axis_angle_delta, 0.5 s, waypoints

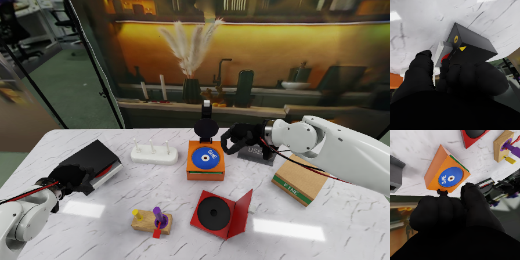R 467 -127 204, -38 80 -47, -91 -23 34, 0, tips 15 -142 183, 12 -160 185, 10 -130 121, 20 -128 110, 29 -125 98. L 413 370 97, 10 -26 -96, 94 34 0, 32, tips -44 135 183, -41 186 184, -16 137 116, -2 136 108, 9 134 100. Camera 74 -30 702, 71 1 -71, -1 -100 -2

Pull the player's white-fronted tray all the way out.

right rotation: 0.24 0.96 -0.17 0.1; thumb: 0.0 0.0 0.0; index: 0.0 -0.1 0.0
left position: 0.3 0.4 -0.6; rotation: 0.78 0.51 0.36 1.0; gripper: 3.4; thumb: 0.0 0.0 0.0; index: 0.0 0.0 0.0
